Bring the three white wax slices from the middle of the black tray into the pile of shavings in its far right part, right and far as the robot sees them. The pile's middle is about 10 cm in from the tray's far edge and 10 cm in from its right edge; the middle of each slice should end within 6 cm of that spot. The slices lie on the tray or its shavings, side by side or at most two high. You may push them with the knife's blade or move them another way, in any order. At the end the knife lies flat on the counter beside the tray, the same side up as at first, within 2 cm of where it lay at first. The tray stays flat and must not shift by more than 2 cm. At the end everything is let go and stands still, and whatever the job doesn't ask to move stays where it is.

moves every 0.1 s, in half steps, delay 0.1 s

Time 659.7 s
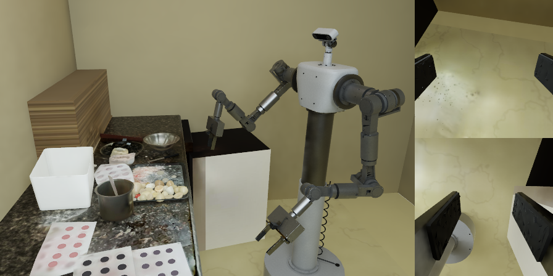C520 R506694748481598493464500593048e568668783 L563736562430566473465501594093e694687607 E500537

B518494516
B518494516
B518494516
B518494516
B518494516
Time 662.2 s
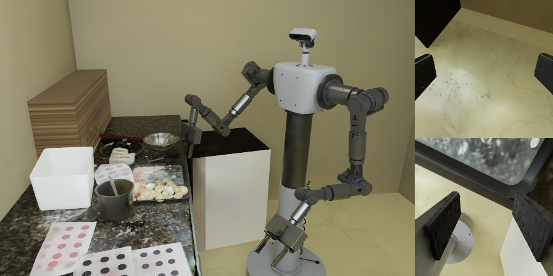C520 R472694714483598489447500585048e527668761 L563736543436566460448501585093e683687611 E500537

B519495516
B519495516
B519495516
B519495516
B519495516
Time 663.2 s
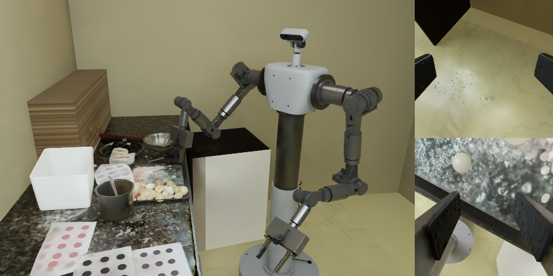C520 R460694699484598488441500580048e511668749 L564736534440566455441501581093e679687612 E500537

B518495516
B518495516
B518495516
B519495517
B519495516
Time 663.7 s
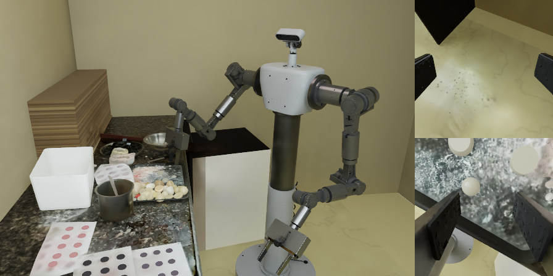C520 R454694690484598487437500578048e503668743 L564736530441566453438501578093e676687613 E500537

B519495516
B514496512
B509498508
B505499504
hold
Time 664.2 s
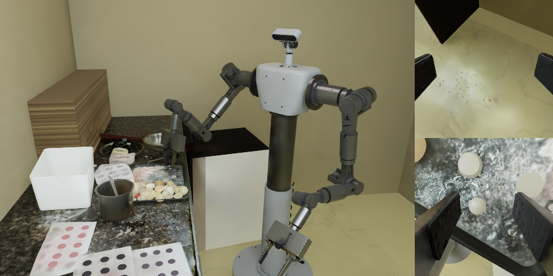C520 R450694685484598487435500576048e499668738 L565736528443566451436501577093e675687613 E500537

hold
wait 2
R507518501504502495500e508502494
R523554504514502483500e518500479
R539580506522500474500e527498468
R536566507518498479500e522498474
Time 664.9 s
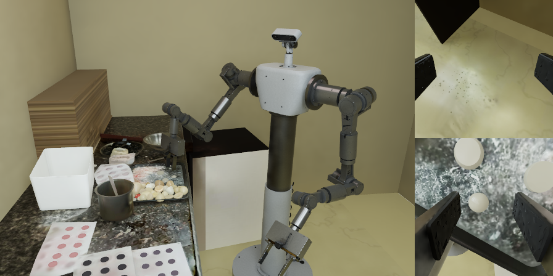C520 R454704686495600496436500577048e500668736 L565736528443566451436501577093e675687613 E500537

R519528503508500491500e510500488
R506506500
hold
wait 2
R497508497
R495518493
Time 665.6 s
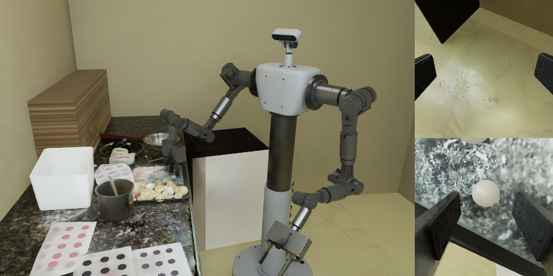C520 R456709686499600500436500577048e503668733 L565736527443566451436501577093e675687613 E500537

R495518493
R498518496
R500512500500498500491
R500510500500498500491
R500506500500500500479
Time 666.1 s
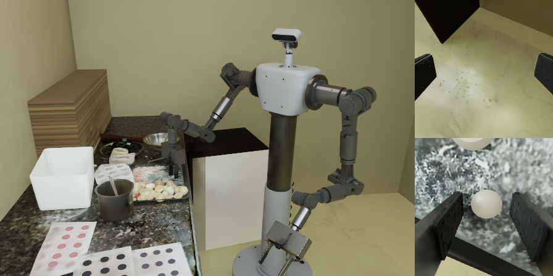C520 R456712685499600500436500576035e504669734 L565736527443566451436501577093e675687613 E500537

R500502500500500500481
R501496498500500500492
R501496498500500500494
R500498500500500500494
R500500500500500500494
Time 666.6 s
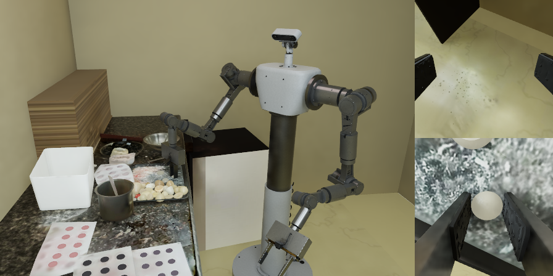C520 R456711685500600500436500576029e503668733 L565736527443566451436501577093e675687613 E500537

R500488500500500500504
R502474501
R491464505
R479460509
R470462511
R464468514
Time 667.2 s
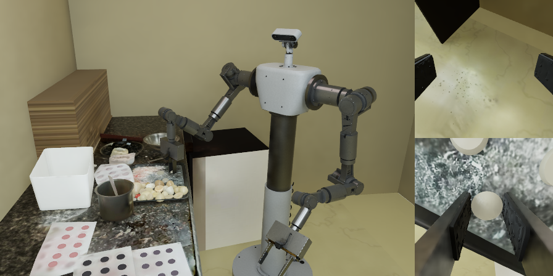C520 R453703687499600500435500576029e499666732 L565736527443566451436501577093e675687613 E500537

R478482508
R493494502
hold
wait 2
R474502507e491492498
R406508528499504502500e467474496
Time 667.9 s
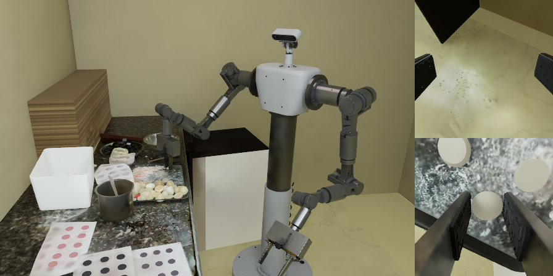C520 R448701688500600500435500576029e493662732 L565736527443566451436501577093e675687613 E500537

R346516556500508503500e444456495
R333522574500504500500e434444497
R364522572501498498500e439444498
R418516548501496498500e460462501
R468506520e484486500
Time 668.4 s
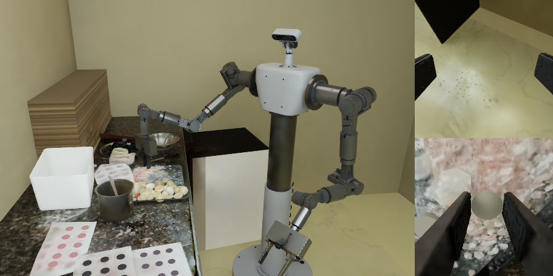C520 R413706704500600501436499577029e482652732 L565736527443566451436501577093e675687613 E500537

R493502502
hold
hold
hold
R500512500
R500522497497502500500
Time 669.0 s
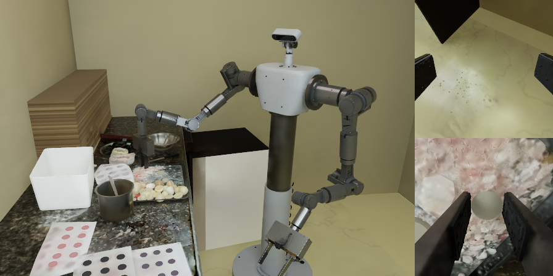C520 R412707704499600501435499576029e481651732 L565736527443566451436501577093e675687613 E500537

R500522497
R500522500
R500516500
R500510500
R500506500500500500514
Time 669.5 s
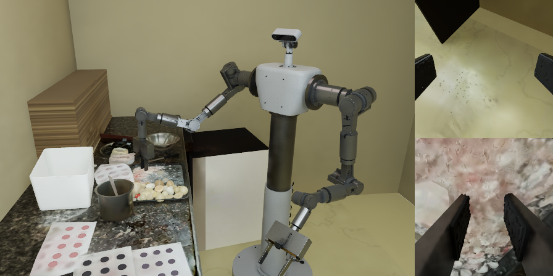C520 R412711704499600499436500577029e482652732 L565736527443566451436501577093e675687613 E500537

R500502500500500500514
R500500500500500500506
hold
hold
hold
R500486500500500500517
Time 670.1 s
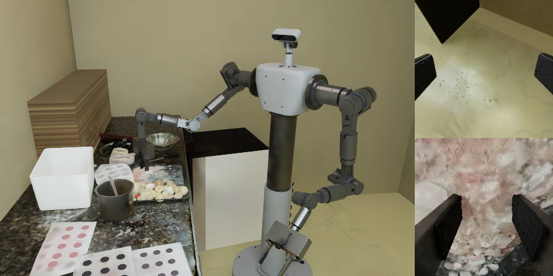C520 R413711704500600500436500577048e482652732 L565736527443566451436501577093e675687613 E500537

R500470500500500500517
R511464496500500500505
R522464492
R530466489
R536468488
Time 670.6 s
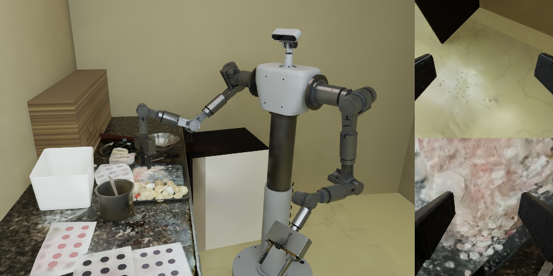C520 R416703703500600499436500577059e483652731 L565736527443566451436501577093e675687613 E500537

R523484491
R507498498
hold
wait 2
R534514487e529520493
R602538465502500501500e585554483
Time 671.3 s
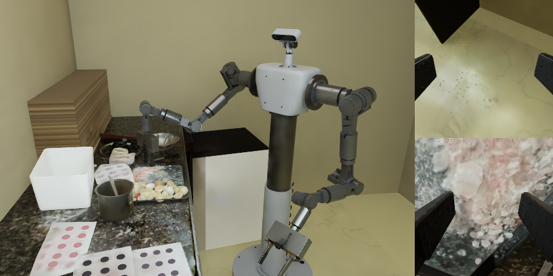C520 R421702701499600499436500577059e488654728 L565736527443566451436501577093e675687613 E500537

R621544461e599560481
R568526481e553530492
R514506496
hold
hold
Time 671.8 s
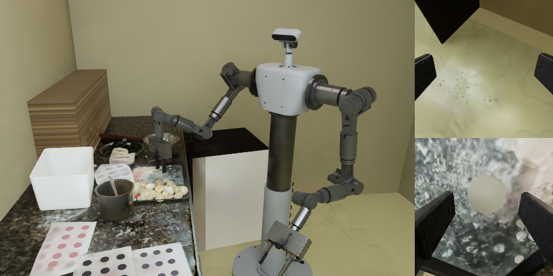C520 R437707696499600500436500576059e500662726 L565736527443566451436501577093e675687613 E500537

hold
R500508500
R498518499501498498500
R498520499
R500520500
R500514500500500500492
R500510500500500500492
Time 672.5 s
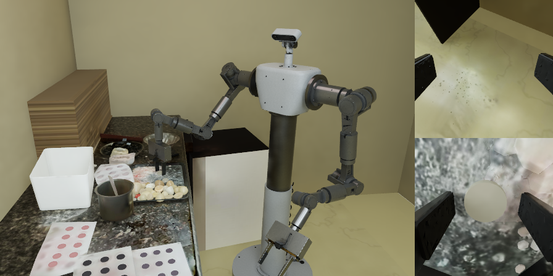C520 R436711696499600501435499576055e500662727 L565736527443566451436501577093e675687613 E500537

R500504500500500500476
R500502500500500500478
R500500500498500499491
R500500500498500499492
R500500500500500500493
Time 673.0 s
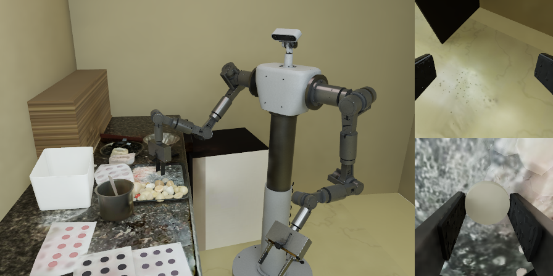C520 R436712696500600500435500576039e500662727 L565736527443566451436501577093e675687613 E500537

R501500498500500500493
R500488500
R500476500
R493464505
R488458508
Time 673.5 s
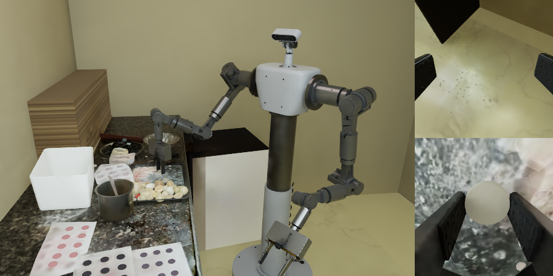C520 R436707696501600500435501576039e498661727 L565736527443566451436501577093e675687613 E500537

R480462512
R477470515
R484482510
R496494502
hold
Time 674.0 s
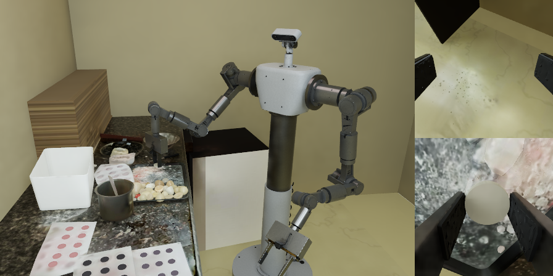C520 R432701699500600500435500576039e493658727 L565736527443566451436501577093e675687613 E500537

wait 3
R481510513e492500506
R447530539e475496521
R440532544e472496524
R467516524e486498514
R492502506
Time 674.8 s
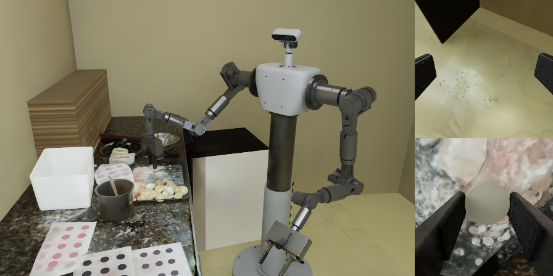C520 R423706705500600500436500576039e490658730 L565736527443566451436501577093e675687613 E500537

hold
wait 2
R500512497500502503490
R500524494
R501526498
R500522500
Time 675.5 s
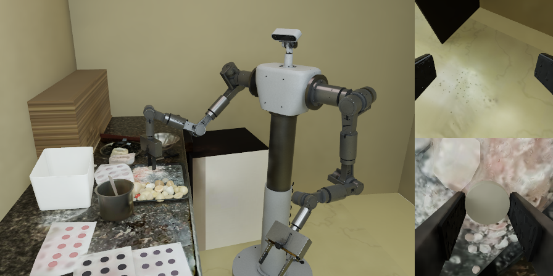C520 R423710705499600500436499577039e491658730 L565736527443566451436501577093e675687613 E500537

R500516500
R500510500
R500504500500500500514
R500502500500500500514
R500500500500500500506
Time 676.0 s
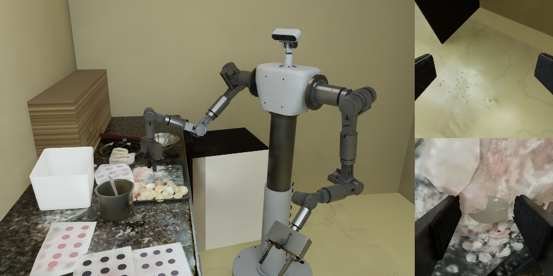C520 R423711705499600500436499577052e491659731 L565736527443566451436501577093e675687613 E500537

hold
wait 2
R500486500500500500507
R500470500500500500507
R506464490
R513464482
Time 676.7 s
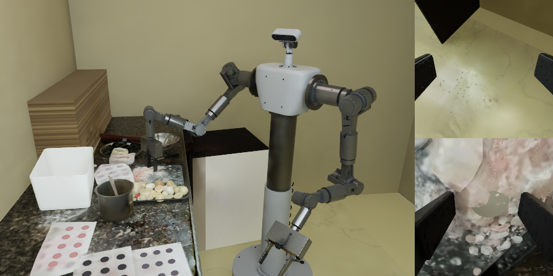C520 R424707704499600500436499577059e491658729 L565736527443566451436501577093e675687613 E500537

R519466474
R523468470
R514482480
R504494493
hold
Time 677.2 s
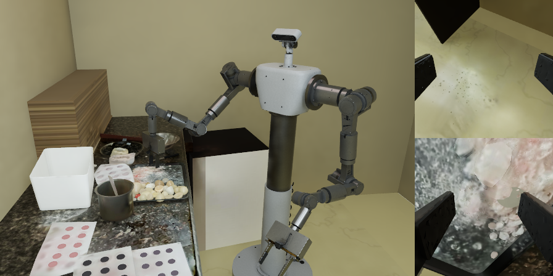C520 R428701698499600500435499576059e496656722 L565736527443566451436501577093e675687613 E500537

hold
R537516447e529502472
R608542350e587500424
R632542329e602494416
R576518409e554494457
R517502480
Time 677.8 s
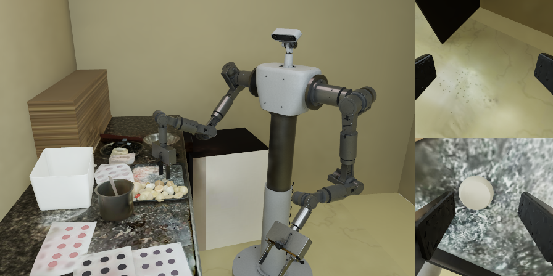C520 R447708672499600500435500576059e506656714 L566736527443566451436501577093e675687613 E500537

hold
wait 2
R494508500500498497500
R492518501
R493520502
R497520500
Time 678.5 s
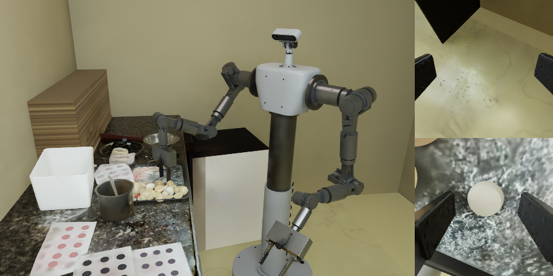C520 R445710673500600500435500576059e506656714 L566736527443566451436501577093e675687613 E500537

R500514500500500500489
R500510500500500500489
R500504500500500500476e492506512
R500500500500500500479e491506511
R499500502500500500492
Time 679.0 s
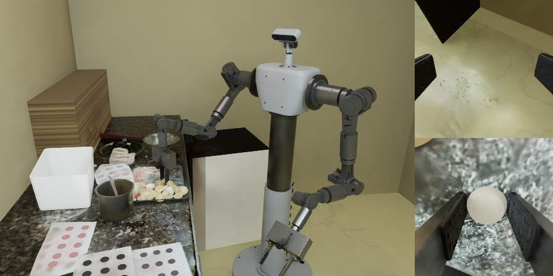C520 R445712673500600500435500576036e505656715 L566736527443566451436501577093e675687613 E500537

R500500500500500500493
R501502498500500500493
R500502500500500500493
R500486500
R500474500
R490466505
R481460510
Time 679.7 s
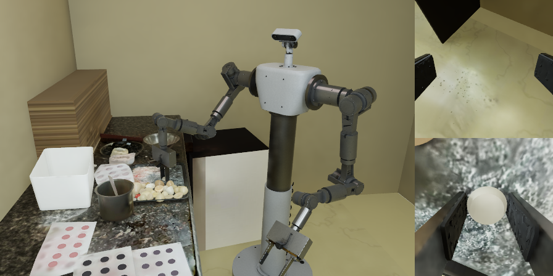C520 R445708673501600500435501576036e503655715 L566736527443566451436501577093e675687613 E500537

R471462515
R465468517
R477482512
R492494504
hold
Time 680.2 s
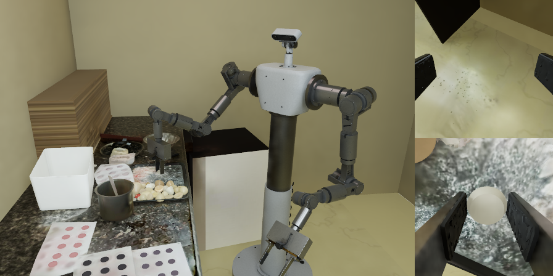C520 R439701677500600500435500576036e494650716 L566736527443566451436501577093e675687613 E500537

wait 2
R459508520502502501490e478488505
R374522569e429460519
R323528601e395436534
R361518581e413444531
R440504533e461472515
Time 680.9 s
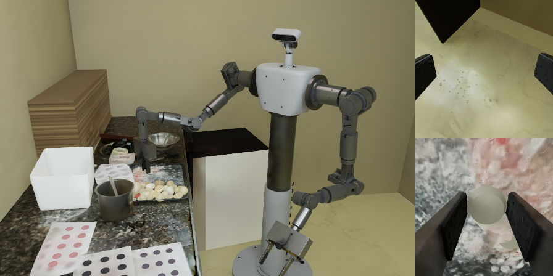C520 R411706693499600501436499577036e485644719 L565736527443566451436501577093e675687613 E500537

R488500505
hold
hold
hold
R500510500497498500490
R500520497
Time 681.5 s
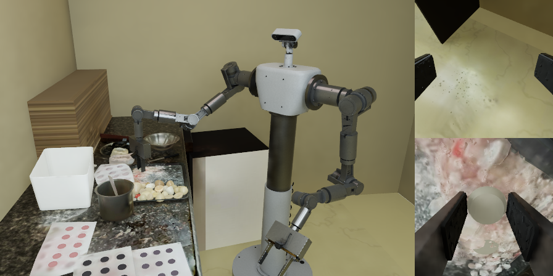C520 R410706694499600500436500577036e481642721 L565736527443566451436501577093e675687613 E500537

R501524498
R500522500
R500516500
R500510500
R500506500500500500514
